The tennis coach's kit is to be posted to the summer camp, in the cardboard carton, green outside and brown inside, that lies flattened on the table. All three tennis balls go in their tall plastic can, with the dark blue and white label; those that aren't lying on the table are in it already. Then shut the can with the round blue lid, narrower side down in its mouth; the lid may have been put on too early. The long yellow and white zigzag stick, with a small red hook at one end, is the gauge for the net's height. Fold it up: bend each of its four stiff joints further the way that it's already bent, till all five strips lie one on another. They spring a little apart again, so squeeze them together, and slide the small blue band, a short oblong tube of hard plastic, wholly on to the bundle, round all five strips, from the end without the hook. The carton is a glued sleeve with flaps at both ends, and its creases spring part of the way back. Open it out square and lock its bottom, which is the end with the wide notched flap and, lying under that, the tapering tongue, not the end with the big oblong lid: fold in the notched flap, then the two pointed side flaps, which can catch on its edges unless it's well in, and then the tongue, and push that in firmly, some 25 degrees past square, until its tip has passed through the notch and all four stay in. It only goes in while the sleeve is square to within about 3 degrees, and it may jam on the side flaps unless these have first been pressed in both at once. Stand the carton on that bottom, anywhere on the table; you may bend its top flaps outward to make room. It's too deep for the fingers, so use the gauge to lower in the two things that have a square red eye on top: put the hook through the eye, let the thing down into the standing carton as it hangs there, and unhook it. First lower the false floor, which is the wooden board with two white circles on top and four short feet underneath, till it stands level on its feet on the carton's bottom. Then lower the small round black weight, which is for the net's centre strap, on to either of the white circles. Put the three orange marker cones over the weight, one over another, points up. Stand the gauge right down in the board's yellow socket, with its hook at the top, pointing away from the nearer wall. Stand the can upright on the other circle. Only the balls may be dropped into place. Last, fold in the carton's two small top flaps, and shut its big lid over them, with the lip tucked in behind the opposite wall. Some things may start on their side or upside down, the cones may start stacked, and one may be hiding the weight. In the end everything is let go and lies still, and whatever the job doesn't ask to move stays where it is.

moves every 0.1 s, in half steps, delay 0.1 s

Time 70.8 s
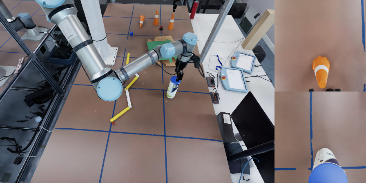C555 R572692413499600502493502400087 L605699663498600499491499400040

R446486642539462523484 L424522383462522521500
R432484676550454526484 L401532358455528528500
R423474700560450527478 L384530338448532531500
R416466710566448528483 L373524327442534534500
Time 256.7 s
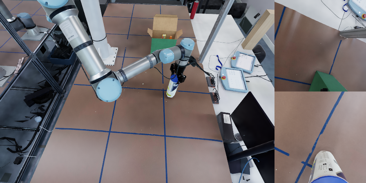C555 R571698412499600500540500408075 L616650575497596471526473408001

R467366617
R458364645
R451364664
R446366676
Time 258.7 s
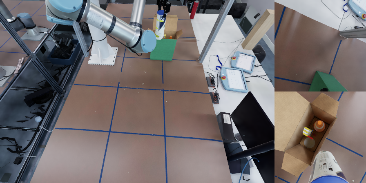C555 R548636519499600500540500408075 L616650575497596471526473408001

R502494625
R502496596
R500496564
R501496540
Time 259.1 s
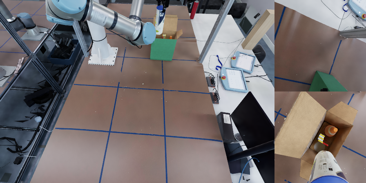C555 R548636533499600500540500408075 L616650575497596471526473408001

R501496522
R500496512
R499494506
R499494504
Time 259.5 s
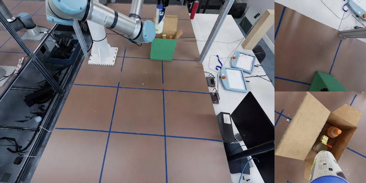C555 R549636536499600500540500408075 L616650575497596471526473408001

R499494504
R500496502
hold
hold
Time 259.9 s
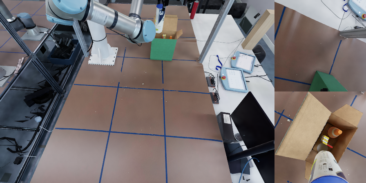C555 R548635536500600500540500408075 L616650575497596471526473408001

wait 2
R500512500
R500524500
R500544500
R498564498502500502490
R498590498
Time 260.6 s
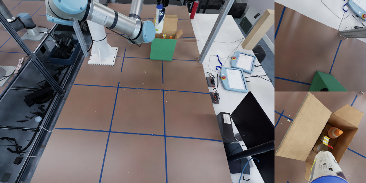C555 R549638537500600500540500408075 L616650575497596471526473408001

R498614498
R498632498
R498646498
R498652498
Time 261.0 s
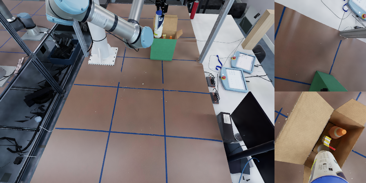C555 R549652537499600501540501409075 L616650575497596471526473408001

R498656498
R500660498
R500660498
R500650498
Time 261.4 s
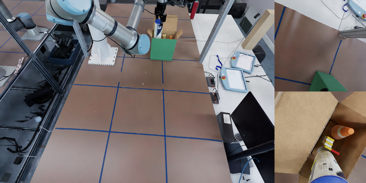C555 R549670537499600501541502409075 L616650575497596471526473408001

R498640498
R498616496
R498594496
R498574496
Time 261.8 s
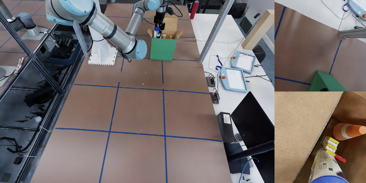C555 R549685537499600501540502409075 L616650575497596471526473408001

R498560496
R500552498
R500548498
R500544498
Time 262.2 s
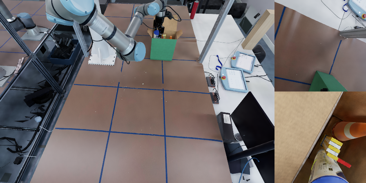C555 R549692537499600501540502409075 L616650575497596471526473408001

R499542496
R498532496498500500514
R498522496498500500509
R498514496498500500509
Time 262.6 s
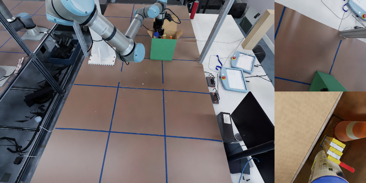C555 R549696537499600501541501409075 L616650575497596471526473408001

R500510498498500500509
R500508498500500500509
R500506498
R500504498
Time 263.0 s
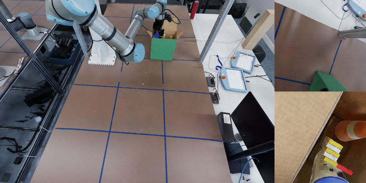C555 R549697537500600501541501409083 L616650575497596471526473408001

hold
hold
hold
hold
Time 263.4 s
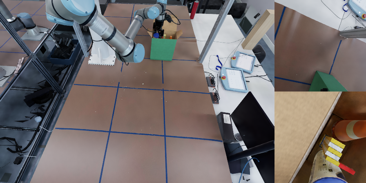C555 R548697537499600501541501409083 L616650575497596471526473408001

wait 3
R500484500
R500470500
R500438500
R502406500
R494388499505488493491
R484382500512474486491
